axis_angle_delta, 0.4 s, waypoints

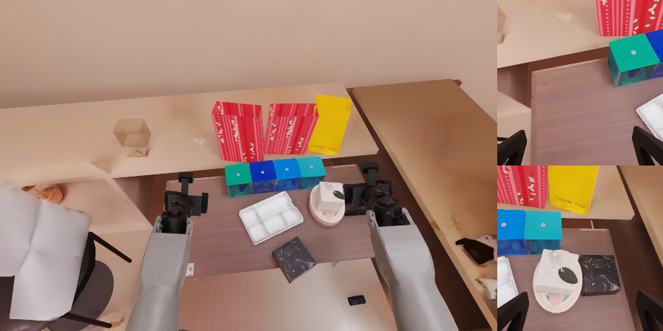R 608 -305 392, 80 -11 -59, -1 -99 17, 89. L 587 278 367, 77 6 -64, -3 -99 -12, 89. Base. Camera 162 57 1103, 60 2 -80, 1 -100 -2

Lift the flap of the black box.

right position: 0.0 0.0 0.0; gripper: 8.9
base: 1.9 0.5 0.0
